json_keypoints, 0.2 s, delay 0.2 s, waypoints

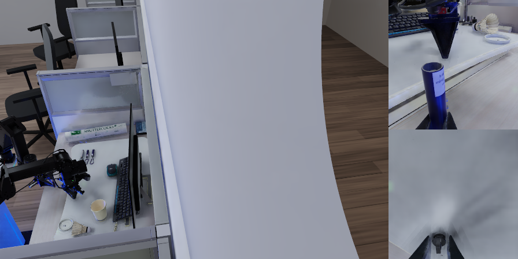R 443 -118 70, -4 -1 -100, 73 -68 -2, 16. L 327 -15 70, 71 -70 -8, -70 -72 2, 11. Camera 874 -1278 1305, 13 79 -60, 99 -16 0
{"right": {"points": [447.9, -116.3, 190.2, 430.0, -105.8, 70.6, 456.2, -130.1, 69.9]}, "left": {"points": [241.5, 69.0, 79.3, 316.2, -25.8, 70.6, 338.1, -3.2, 70.0]}}

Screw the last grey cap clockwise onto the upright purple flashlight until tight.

{"right": {"points": [446.0, -116.6, 194.8, 431.0, -105.5, 75.0, 456.6, -129.4, 74.7]}, "left": {"points": [240.9, 68.4, 80.0, 319.8, -22.2, 70.8, 333.7, -7.8, 70.4]}}
